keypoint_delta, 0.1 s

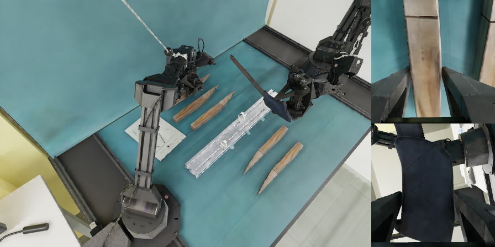R 283 585 468, -95 4 -32, 11 97 -21, 48. L -1 759 668, -2 100 -5, 66 -2 -75, 27. Camera 792, 0 83 56, 100 0 0

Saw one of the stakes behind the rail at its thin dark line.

R500500500505543491495457509 L508454495484501528522500488
